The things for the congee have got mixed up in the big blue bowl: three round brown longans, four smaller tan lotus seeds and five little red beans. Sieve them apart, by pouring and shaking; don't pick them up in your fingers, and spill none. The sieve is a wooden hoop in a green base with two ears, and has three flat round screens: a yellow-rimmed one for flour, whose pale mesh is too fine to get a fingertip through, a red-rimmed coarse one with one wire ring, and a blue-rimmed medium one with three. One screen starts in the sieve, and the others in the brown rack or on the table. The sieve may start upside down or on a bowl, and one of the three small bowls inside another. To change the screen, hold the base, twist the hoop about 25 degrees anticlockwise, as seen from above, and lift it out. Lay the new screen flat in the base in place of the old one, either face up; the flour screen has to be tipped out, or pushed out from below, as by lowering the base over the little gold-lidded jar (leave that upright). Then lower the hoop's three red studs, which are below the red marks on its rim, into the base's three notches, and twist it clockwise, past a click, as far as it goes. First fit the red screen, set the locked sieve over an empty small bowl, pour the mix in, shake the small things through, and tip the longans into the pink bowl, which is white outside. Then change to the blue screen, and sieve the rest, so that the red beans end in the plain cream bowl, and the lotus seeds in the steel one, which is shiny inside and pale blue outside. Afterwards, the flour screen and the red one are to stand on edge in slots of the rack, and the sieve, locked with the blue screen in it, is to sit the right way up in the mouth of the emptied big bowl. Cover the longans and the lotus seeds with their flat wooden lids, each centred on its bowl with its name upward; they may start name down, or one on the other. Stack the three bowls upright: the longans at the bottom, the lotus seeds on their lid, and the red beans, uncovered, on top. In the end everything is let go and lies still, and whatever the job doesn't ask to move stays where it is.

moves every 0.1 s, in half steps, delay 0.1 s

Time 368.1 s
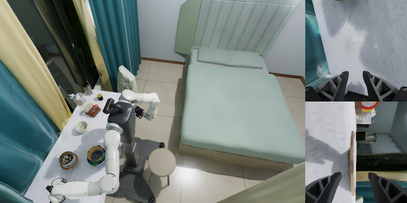C551 R438882536411503546498400501044e504803499 L323836306449585514579553468023e435777307

R496496510
R494498508
R494500504
R492498504
R490498506e501506484
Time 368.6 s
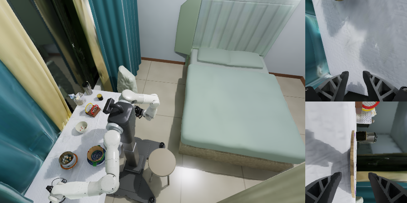C551 R437882537411503546498400501044e505804496 L323836306449585514579553468023e435777307

R490498508e501508480
R494496508
R496496504
hold
hold
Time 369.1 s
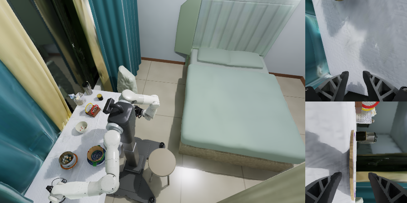C551 R436882538411502546498400501044e505804493 L323836306449585514579553468023e435777307

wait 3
R500500502500500500460
R500500502500500500460
R500500500500500500470
R500500500500500500490
hold
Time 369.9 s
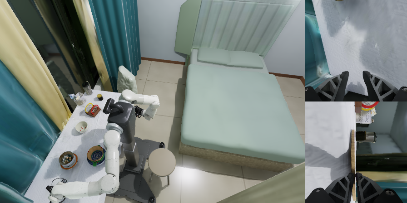C551 R436882538411502546498400501005e506804493 L323836306449585514579553468023e435777307

hold
hold
R500488500
R500476500
R502470502
R502468502
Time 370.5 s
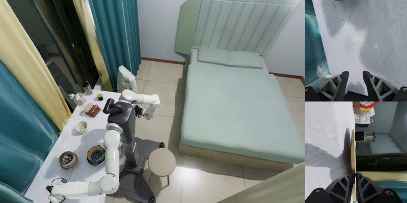C551 R436879538411502546498400502005e507802493 L323836306449585514579553468023e435777307

R500468502
R500468502e513476487
R500468502e513478485
R502480502
R502492502
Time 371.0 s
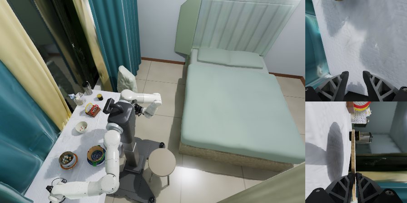C551 R436872538411502546498400501005e510796492 L323836306449585514579553468023e435777307

R500500500
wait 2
R492492506502494500497e498496508
R467472520504482500497e497484532
R429446531508464498497e493464564
R391422523510444496497e482448593
